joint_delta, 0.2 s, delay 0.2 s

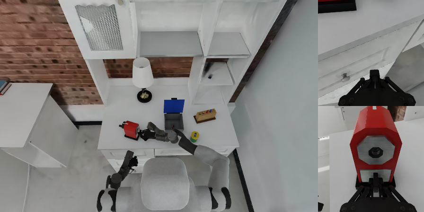R joints 48 24 -75 -80 47 9 17, 462 141 39, 30 89 -34, 95 -32 -1, 9. L joints 42 12 -3 -123 2 23 -23, 323 174 -58, 74 -35 -57, -43 -90 0, 0. Camera -96 25 1195, 57 -2 -82, -2 -100 1

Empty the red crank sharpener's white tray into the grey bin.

R499509501492501501502491
